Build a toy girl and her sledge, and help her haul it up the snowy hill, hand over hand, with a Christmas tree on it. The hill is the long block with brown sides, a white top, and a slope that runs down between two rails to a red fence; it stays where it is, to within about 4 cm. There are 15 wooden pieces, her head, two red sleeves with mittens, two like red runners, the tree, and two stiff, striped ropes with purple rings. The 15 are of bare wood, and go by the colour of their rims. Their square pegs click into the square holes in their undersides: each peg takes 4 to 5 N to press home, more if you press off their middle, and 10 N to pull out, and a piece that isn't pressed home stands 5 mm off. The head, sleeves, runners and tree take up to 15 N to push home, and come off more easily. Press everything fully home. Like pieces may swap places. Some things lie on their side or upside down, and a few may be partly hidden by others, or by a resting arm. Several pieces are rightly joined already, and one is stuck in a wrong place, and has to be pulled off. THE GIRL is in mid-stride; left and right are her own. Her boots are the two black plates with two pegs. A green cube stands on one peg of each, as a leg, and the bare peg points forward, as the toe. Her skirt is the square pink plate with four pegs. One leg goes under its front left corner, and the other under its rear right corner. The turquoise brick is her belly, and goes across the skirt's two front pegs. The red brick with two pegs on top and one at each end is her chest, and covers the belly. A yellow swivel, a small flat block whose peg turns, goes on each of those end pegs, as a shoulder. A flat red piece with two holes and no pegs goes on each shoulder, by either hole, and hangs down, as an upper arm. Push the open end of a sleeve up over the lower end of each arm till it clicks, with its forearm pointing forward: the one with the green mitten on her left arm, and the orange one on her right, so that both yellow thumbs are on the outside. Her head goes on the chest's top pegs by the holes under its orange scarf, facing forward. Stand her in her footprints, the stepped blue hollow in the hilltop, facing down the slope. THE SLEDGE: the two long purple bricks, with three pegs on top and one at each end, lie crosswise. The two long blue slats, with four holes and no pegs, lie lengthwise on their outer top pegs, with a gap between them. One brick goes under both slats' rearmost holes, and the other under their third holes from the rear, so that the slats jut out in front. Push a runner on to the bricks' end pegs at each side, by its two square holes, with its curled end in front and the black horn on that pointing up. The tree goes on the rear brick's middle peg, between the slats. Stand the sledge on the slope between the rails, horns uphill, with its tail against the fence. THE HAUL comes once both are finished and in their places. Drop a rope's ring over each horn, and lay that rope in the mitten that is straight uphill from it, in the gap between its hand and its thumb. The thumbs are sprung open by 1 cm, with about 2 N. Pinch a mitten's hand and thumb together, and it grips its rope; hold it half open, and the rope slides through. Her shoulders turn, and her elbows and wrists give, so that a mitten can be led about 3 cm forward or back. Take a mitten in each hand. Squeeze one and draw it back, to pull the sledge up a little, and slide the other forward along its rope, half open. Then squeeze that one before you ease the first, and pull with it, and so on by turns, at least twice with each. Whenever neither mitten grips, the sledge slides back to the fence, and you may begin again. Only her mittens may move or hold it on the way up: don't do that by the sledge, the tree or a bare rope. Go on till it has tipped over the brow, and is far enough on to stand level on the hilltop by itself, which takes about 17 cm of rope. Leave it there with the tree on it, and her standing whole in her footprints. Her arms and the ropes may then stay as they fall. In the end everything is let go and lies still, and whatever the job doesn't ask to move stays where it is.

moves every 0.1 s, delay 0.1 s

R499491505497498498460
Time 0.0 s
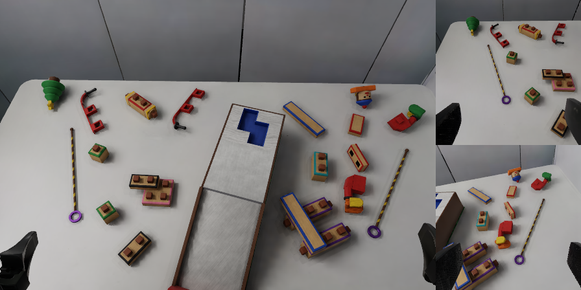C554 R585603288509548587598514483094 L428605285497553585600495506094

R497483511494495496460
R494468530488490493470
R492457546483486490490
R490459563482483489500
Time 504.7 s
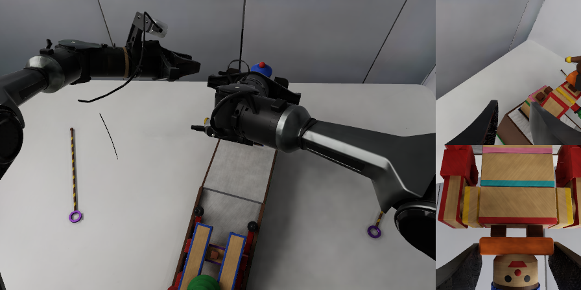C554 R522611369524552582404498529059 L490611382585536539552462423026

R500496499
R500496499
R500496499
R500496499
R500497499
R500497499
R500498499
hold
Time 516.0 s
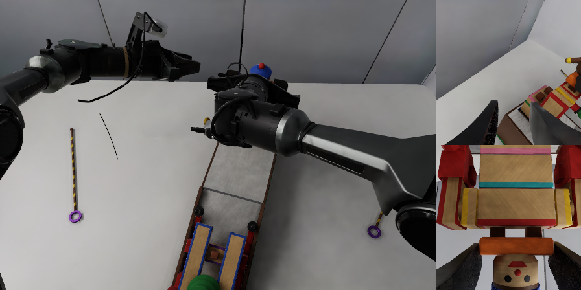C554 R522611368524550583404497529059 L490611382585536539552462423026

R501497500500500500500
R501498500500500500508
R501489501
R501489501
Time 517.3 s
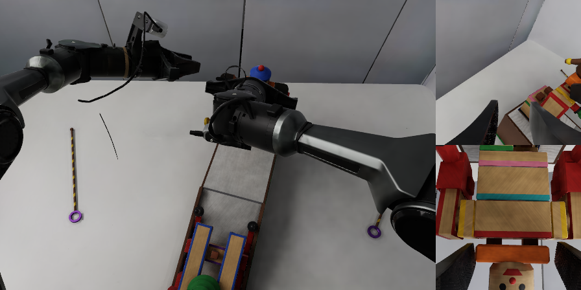C554 R521613368523553582404499528070 L490611382585536539552462423026

R505479501
R505484501
R504486501
R504486501
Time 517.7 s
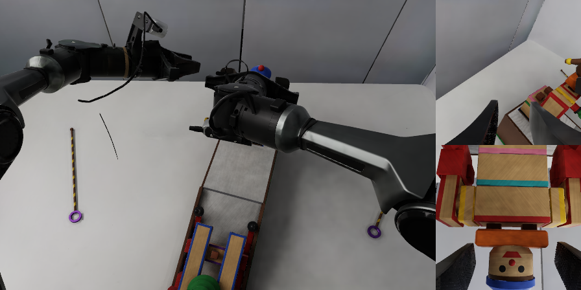C554 R521611368523553582404499528070 L490611382585536539552462423026

R504486501
R504486501
R504486502
R504486501
R503488501
R503490501
R502491501
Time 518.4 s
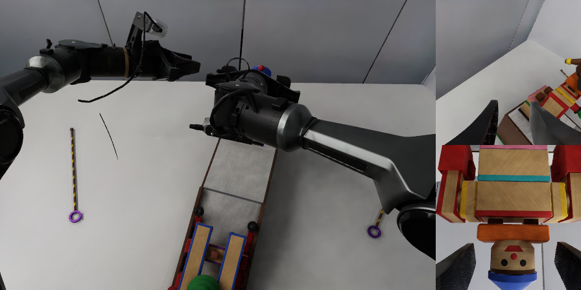C554 R521609368523552582404498528070 L490611382585536539552462423026

R502491501
R502490501
R502491501
R502491501
R502491501
R502491501
R502491501
R502491501
R502491501
R502493501
R502494501
R502494501
R502494501
R502494501
R502494501
R502494501
R502495501
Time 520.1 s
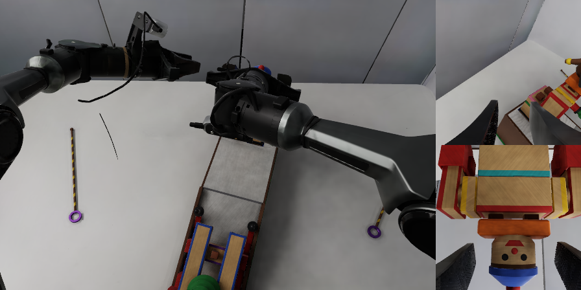C554 R521608368523552582404498528070 L490611382585536539552462423026

R501496500
R500498500
hold
hold
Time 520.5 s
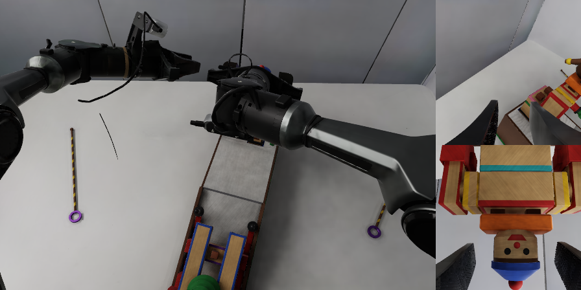C554 R522607368523552582404497529070 L490611382585536539552462423026

hold
R500501501500500500477
R501502502500500500477
R501502502500500500488
R501502502
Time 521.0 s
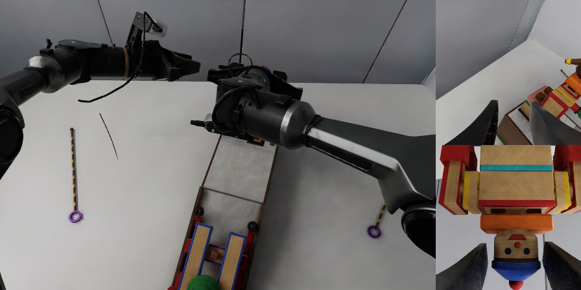C554 R522607369523552582404497529048 L490611382585536539552462423026

R500504502
R499507501
R498508501
R498510501
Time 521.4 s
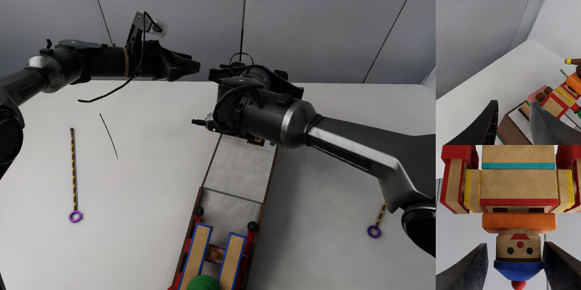C554 R523607369524551582404497529048 L490611382585536539552462423026

R498528498496499499500
R499545496492500498500
R500553494490500497500
R501556492488501497500
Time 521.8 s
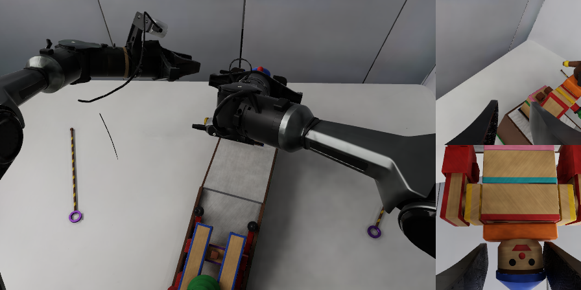C554 R523610369524552582404497529048 L490611382585536539552462423026

R503562489486501496500
R504570487484502494500
R505572486483502494500
R505573486483502494500
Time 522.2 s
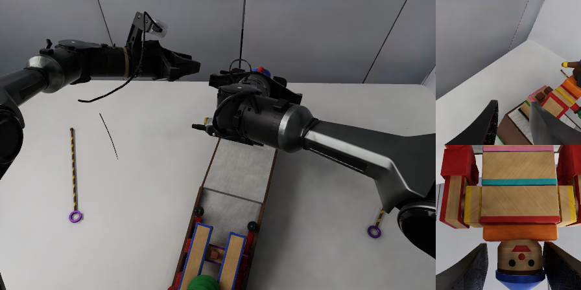C554 R523611369524552582405497530048 L490611382585536539552462423026

R505570486484502495500
R505568486484502495500
R503542492490500497500
R500517498496499498500
R499506501499499499500
R499494502502499499500
R499492502501499499509
R498489501500499499509
R499489501500499500513
R500491499500500500508
R500496499
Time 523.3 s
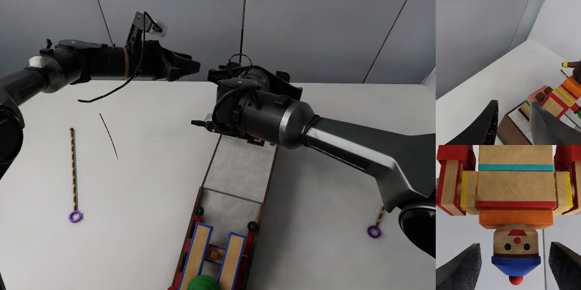C554 R522607369523551583404497528062 L490611382585536539552462423026

hold
R500502499
R500502499
R500502499
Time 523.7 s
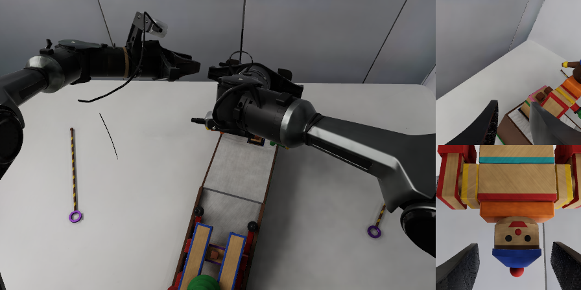C554 R522606370524551583404497529063 L490611382585536539552462423026

R499503499
R500503499
R500502499
R499502498
R499503499
R500502499
R499502499
R499502499
R499500495 L496505497497499501500
R498498491 L493509495494498503500
R497493482 L484520489487496506500
R495489473 L476530484482495509500
R511491472498508510500 L470536481479492512500
R528495475497516519500 L467537481479491513500
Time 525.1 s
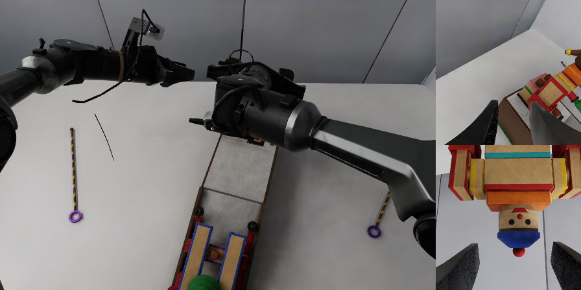C554 R522603366524550583405496530063 L487614380582543537555457428026

R545502482497526529463 L465535480480489513500
R554506487498532534463 L464534480481489513500
R559510489499537538477 L462532480481488513500
R561513488500539541495 L461531480482487513500
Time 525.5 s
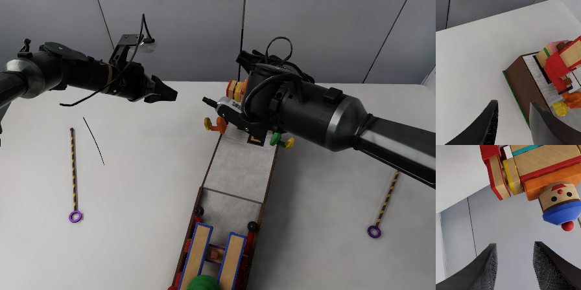C554 R536599359529558576421469554029 L475625373570564532569451446026

R559518486501542541500 L460529479483486513500
R556522486501543541500 L459527479484486513500
R550529486501545540500 L458525479486485513500
R547534487501545539500 L457523479487485514500
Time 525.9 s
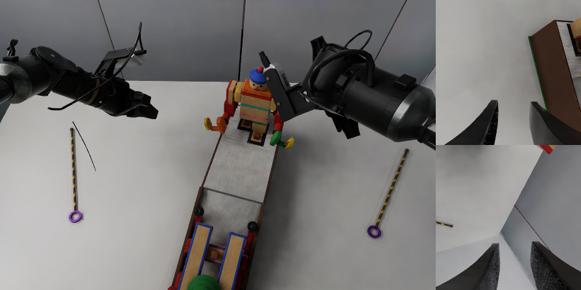C554 R558603354536570562474444579027 L464633366557578527581453465026

R543539487501547537500 L456522479488484514500
R540542487501548536500 L456520479488484514500
R537544487502549535500 L455519479489484514500
R535545487502550533500 L454517479490484514500
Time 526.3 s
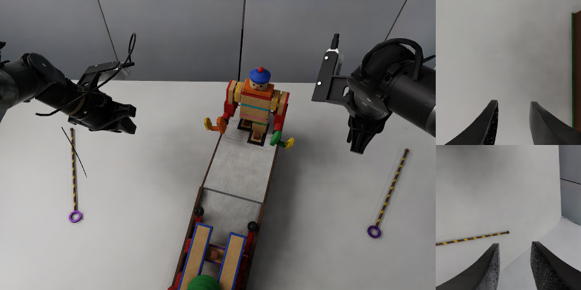C554 R574614349536583544539444574027 L451638359541589523591462485026

R533545487502551531500 L454516479492483515500
R532545486502552530500 L454515479493483515500
R530546486502553529500 L454513480494483515500
R528546485502554528500 L453512480494483515500
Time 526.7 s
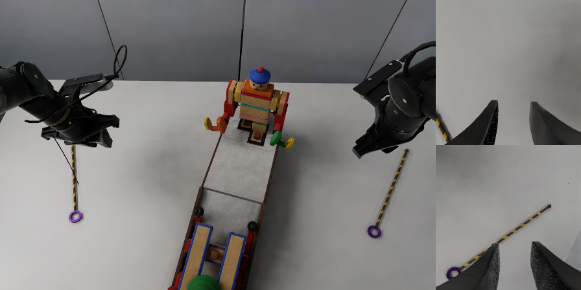C554 R588627343529592528586463534027 L437643352523596519597476505026

R527547484503556526500 L453513479495483516500
R527547484503557525500 L452515478496483516500
R525550485503553522500 L461522483497486513500
R523551487502549519500 L469529489498490510500
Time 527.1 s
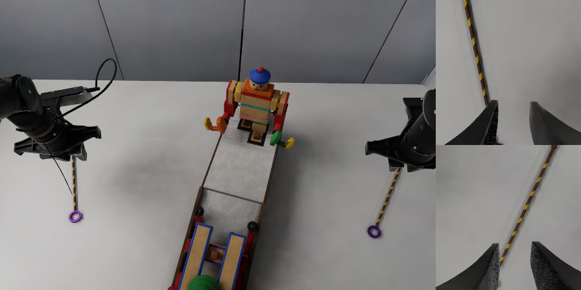C554 R597639337519597518597484482027 L425646346506599516597491522026

R513545494502532512500 L481526496499494506500
R506537500501517507500 L489524499499497504500
R500523503501506503500 L494517500
R498513502501503502500 L496511500
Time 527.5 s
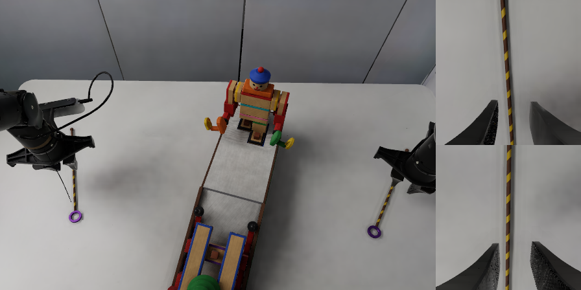C554 R603653333511599513583498444027 L418652344497599514595498532026

R497504502501501501500 L498504502501501501500
R496500502501500501500 L498499504502502501500
R496500502 L498499504
R497501502 L498500503
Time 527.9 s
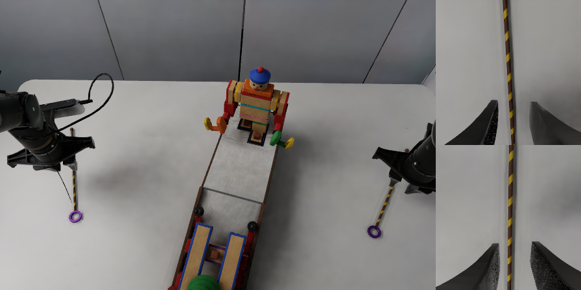C554 R603654334511598513583499444027 L417653344496599514595499532026

R497501501 L498500503
R497501501 L498500503
R497501502 L498500503
R497501502 L498500503
R497501501 L498500503
R497501501 L498500502
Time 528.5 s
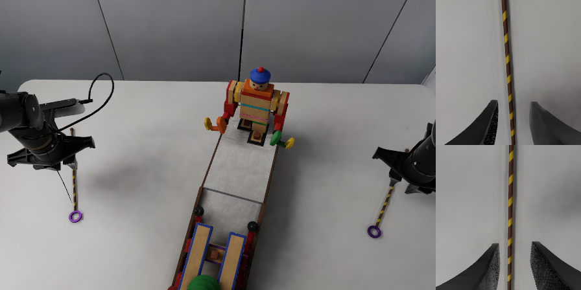C554 R603654334511598514583499444027 L417653345496599516595499531026

R497501501
R497501501
R497501501
R498501501
R498501501
hold
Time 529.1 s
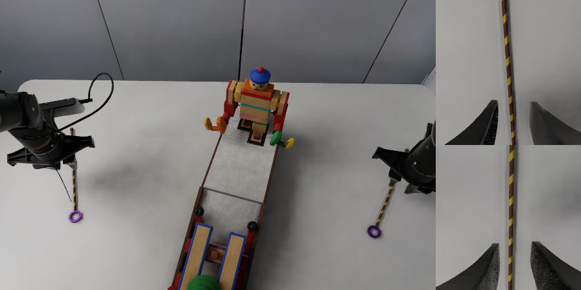C554 R602654334510599514582499443027 L417653345496599516595499531026

hold
hold
R500506502 L499505500
R500511503 L499510501
R501518504 L498518502
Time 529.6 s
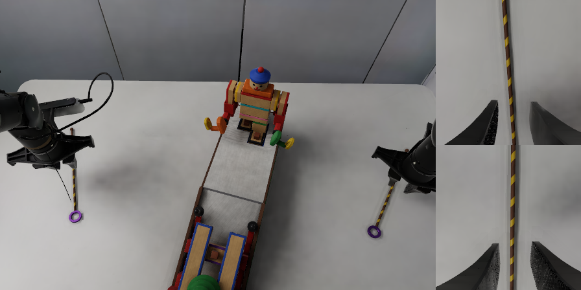C554 R602654335510598514582500443027 L417653346496598517595499531026

R501525503 L498526501
R502527502 L499528500
R502526502 L499527500
R503520501 L500521499
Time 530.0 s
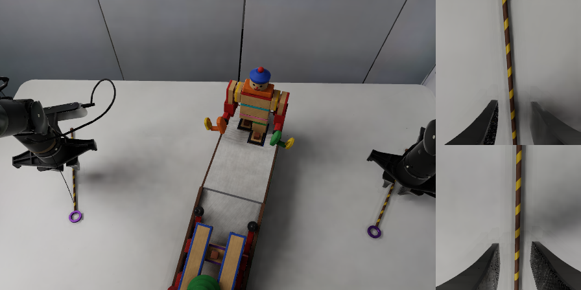C554 R602661336510598515582501443027 L416659348495598518595499531026

R503515500 L500517498
R503510498 L500511497
R502507497 L501508496
R502505497 L501506496
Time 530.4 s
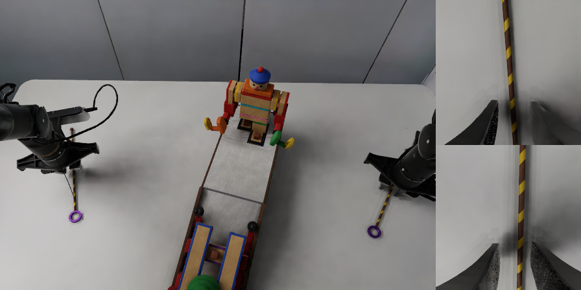C554 R602664337510598515582501443027 L416662348495598518595499531026

R502505497 L501506496
R502505497 L501506495
R501505497 L501506496
R501504497 L501505496
R502504497 L501505495
R502504497 L501505495
R502504497 L501505496
R502504497 L501505496
R502504497 L501505495
R502504497 L501505495
R501504497 L501505495
R501503498 L501505495
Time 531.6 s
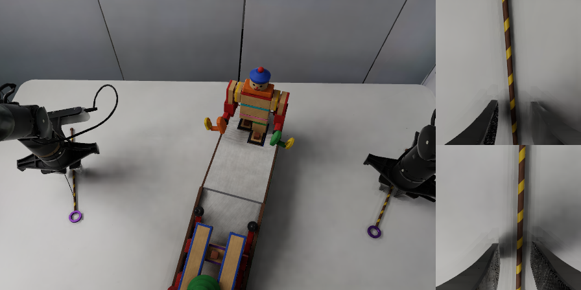C554 R603665337510598515582500443027 L416663348495598518595499531026

R501502499 L501505496
L501505496
L501504497
L501503498
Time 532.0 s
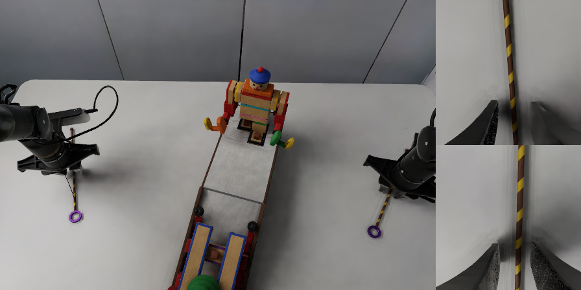C554 R603665336510598514583500444027 L416663348496598517595499531026

L501502498
L501502498
L501502498
L501502498
L501502498
L501502499
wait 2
R500500500500500500474 L500501500500500500474
R500499500500500500474 L500501500500500500474
R500499500500500500488 L500501500500500500488
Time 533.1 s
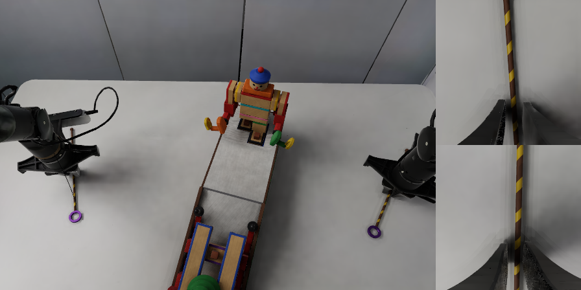C554 R603665336510598514582500443008 L416664347496599516595499531008

L500501500
L500501500
L501500500
L500500499
hold
L500500500
L501500500
L500494500
L500488500
L515470504500503500498
L530451509501505501498
L552445515502508501498
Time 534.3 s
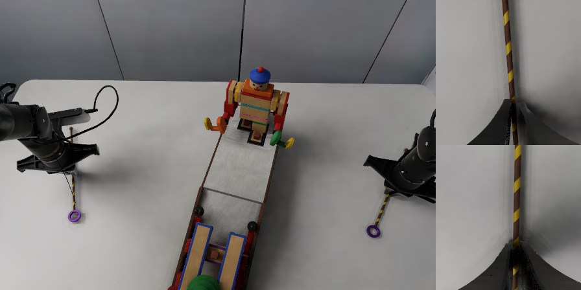C554 R603665336510598514582500443004 L417661348496599516596499530003

L567448517503510502498
L576456512504511502498
L579459506504511502498
L580460499505510501498
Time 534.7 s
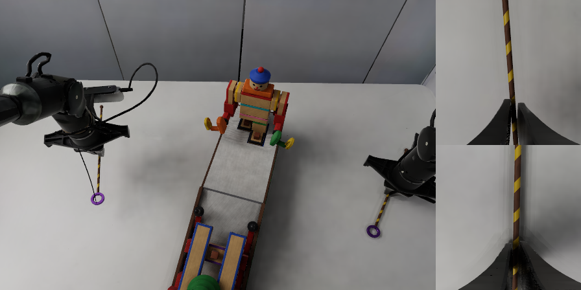C554 R603665336510598514582500443004 L439647352496598519598501517003

L579460494505509501498
L578459487506509500498
L576459482506508500498
L574459476507508499498
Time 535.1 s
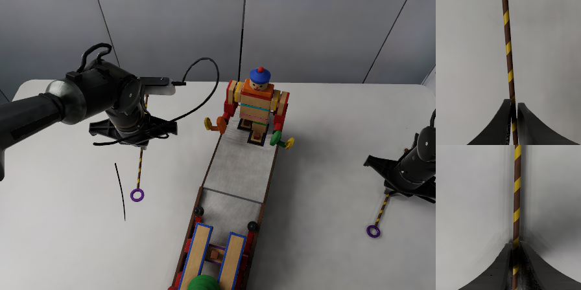C554 R603665336510598514582500443004 L465637349498597524600501505003

L573459471507508499498
L565469472507508498498
L558478475506507497498
L536491487505505498498
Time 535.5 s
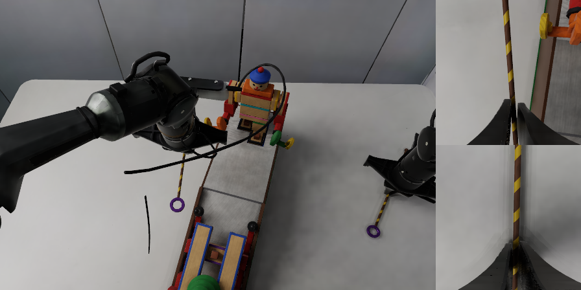C554 R603665336510598514582500443004 L489628340502595531600500493003

L518499498503502499498
L506501503
L502500504
L502496503
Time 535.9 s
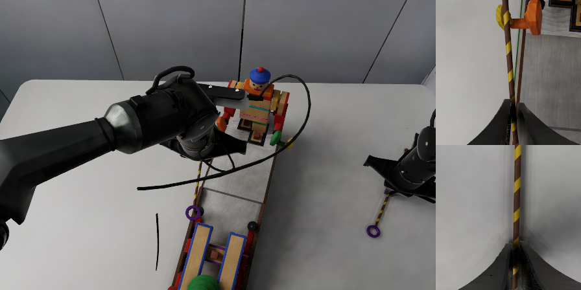C554 R603665336510598514582500443004 L496628337504595532599500490003

L501495503
L501495502
L501496502
L501495502
L502495502
L501496502
L501496502
L501496502
L501495502
L501496502
L502494504502500499498
L503492505503500498498
L503492504503500498498
L502492504
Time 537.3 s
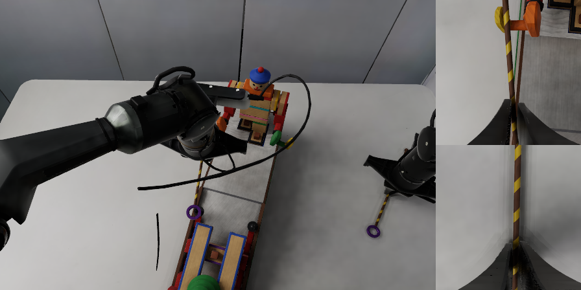C554 R603665336510598514582500443004 L496628338504594533599499490003

L500495502501499499498
L499497500500499500498
L499497500
L499496500
L499496500
L500497500
L499497500
L500496500
L499496501
L499496500
L499497500
L499497500
L499496500
L499497500
L499497500
L500498502
L501499504
L502502506500500499498
L503503507
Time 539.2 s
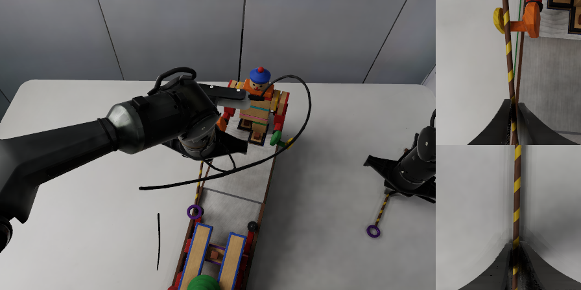C554 R603665336510598514582500443004 L496629338504594533599500489003

L504504507500501499498
L504506505
L505507505500502499498
L505507505
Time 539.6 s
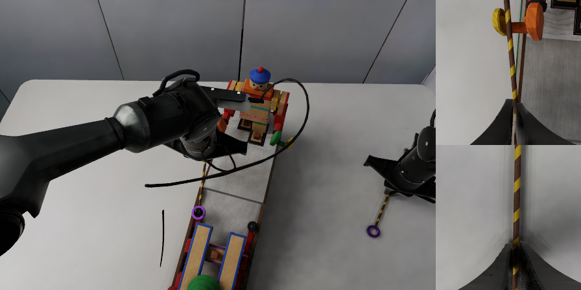C554 R603665336510598514582500443004 L496632340504594533599500489000

L505507504501502499500
L504507504
L500500500500500500500
L500500500
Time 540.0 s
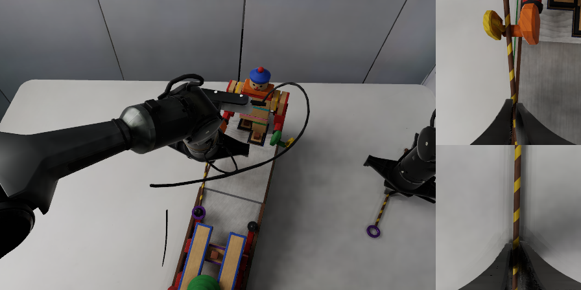C554 R603665336510598514582500443004 L498635341505594533599499487000

hold
hold
hold
L500499500
L500500500
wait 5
R500495500 L500495499
R500489500 L499492498
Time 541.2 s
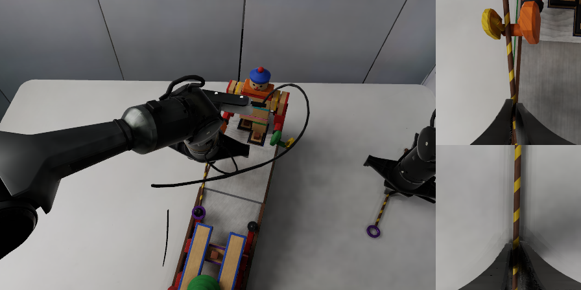C554 R603665336510598514582500443004 L498636341505594533599499487000

R488472504500499500497 L497480494
R475457507500498499497 L495468491501499499500
R454455511500496499497 L483462492503497497500
R439460511500496499497 L473463495504495496500
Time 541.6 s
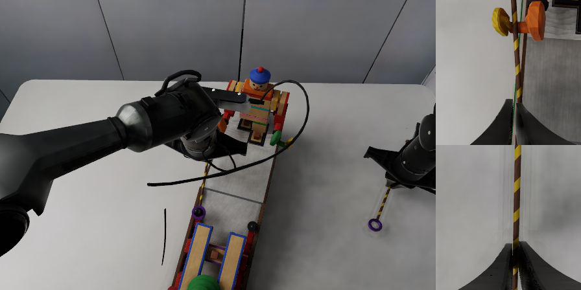C554 R599656338511598515583499445004 L496631339503594533599501489000

R431467506500496499497 L463472496504493495500
R428470502501496498497 L456480497503491496500
R429471497502497498497 L454486496503490496500
R430471492503498497497 L456487496505490495500
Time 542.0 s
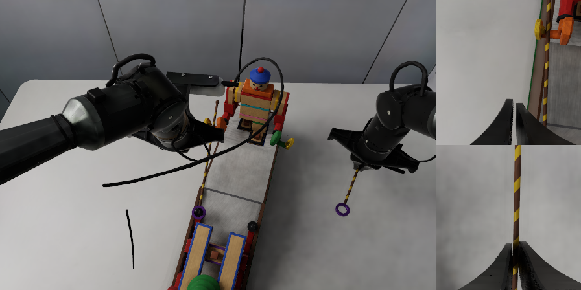C554 R576645341511598516587498450004 L484622339504593537600498496000

R432470486504498497497 L457489495506490494500
R433469482505499498497 L457490494507491494500
R434469476506499499497 L457490493507490494500
R435470472507499499497 L457489491508490494500
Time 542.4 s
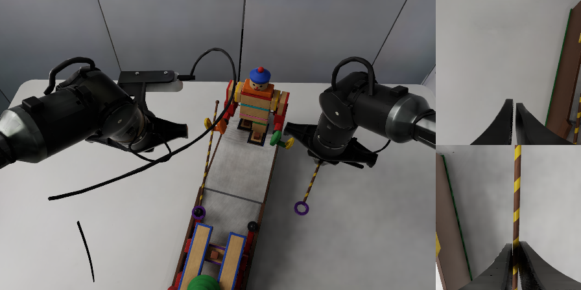C554 R553635338513597521588498453004 L469620337503591541600493507000

R441479471507498500497 L461490489508490495500
R447487473506497500497 L464492488508491495500
R465498483504497500497 L473494491507493496500
R479505491502498500497 L481496494506495497500
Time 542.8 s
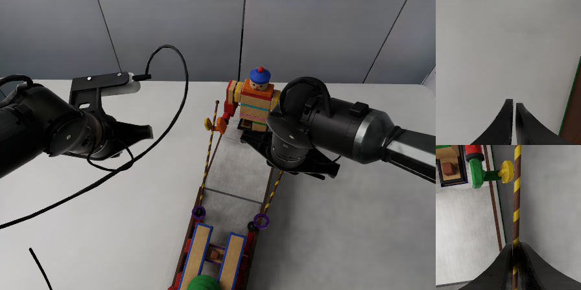C554 R533628329512595528590502456004 L456618333502588547598488517000

R491508498 L491496498504497497500
R496506501 L496496500503498498500
R500505501 L499498502
R501505502500500498497 L501501501501500499500
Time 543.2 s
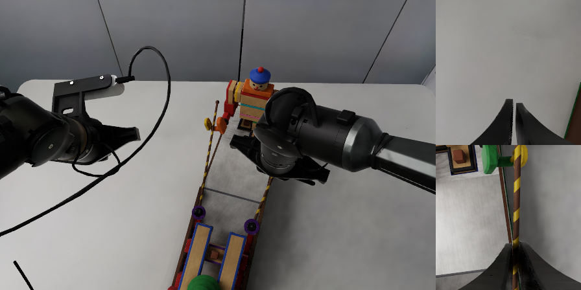C554 R530629327512595529590501457004 L452618332502587549597487520000

R501505502
R501505501
R500504501
R500504501
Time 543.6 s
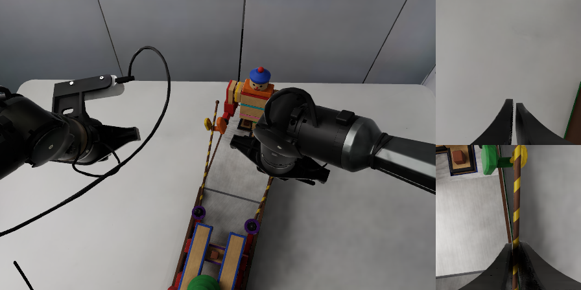C554 R530629328513595529590501457004 L452618332502587549597487520000

R500504501
R499504501
R499504501
R499504501
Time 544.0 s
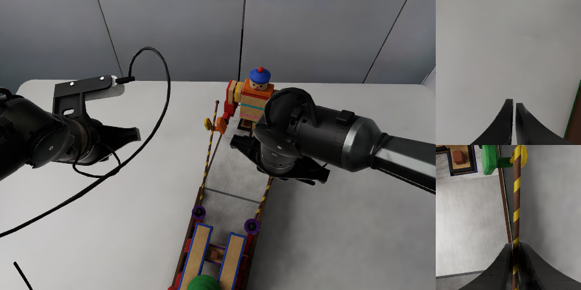C554 R530629328513595529590501456004 L452618333502587550597486520000

R500504501
R499504501
R499504501
R500503501
R499503501
R500503501
R500503501
R499503501
R500503501
R500503501
R500503500
R500503500
R500503500
R499505501
R499507502499498500497
R499510503
R499512504499497500497
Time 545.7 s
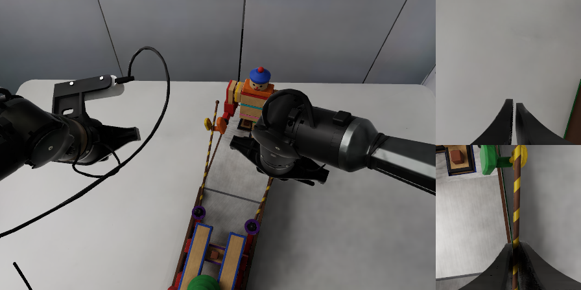C554 R530630328513595529590500457004 L452618333502587550597486520000

R499513505
R499513506
R499513507500498500497
R499513506
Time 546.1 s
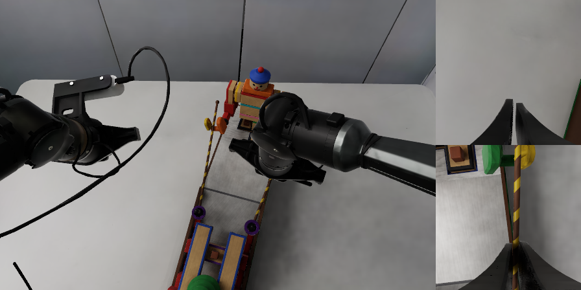C554 R530633329513595529591500458004 L452618333502587550597486520000

R500512506500497500497
R500511506
R500509505
R500507504
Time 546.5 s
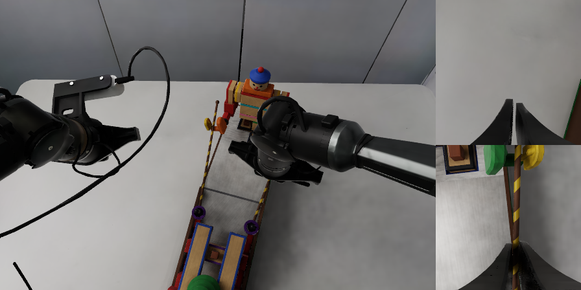C554 R530636331512595529591501459004 L452618333502587550597486520000

R500505503
R501504503
R501503502
R501503502
